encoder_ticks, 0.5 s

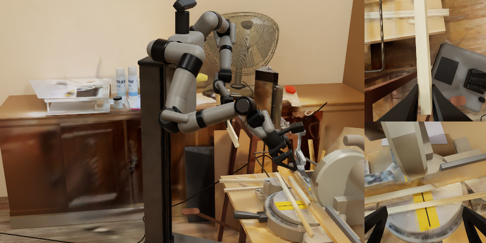R joints 5 39 20 -123 21 68 -28, 550 -352 241, 66 15 -74, 22 -98 0, 89. L joints -48 76 -106 -136 23 21 9, 227 82 182, 25 -50 -83, -94 -35 -7, 15. Torso joints 720. Base. Camera 639 -1746 879, -31 89 -34, 94 33 0
2100,2487,2274,646,2286,2827,1732,89,1499,2910,846,500,2304,2286,2145,15,720,0,0,2048

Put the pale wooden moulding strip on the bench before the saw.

2100,2487,2274,646,2286,2827,1732,89,1555,2752,922,526,2388,2377,2214,0,720,0,0,2048
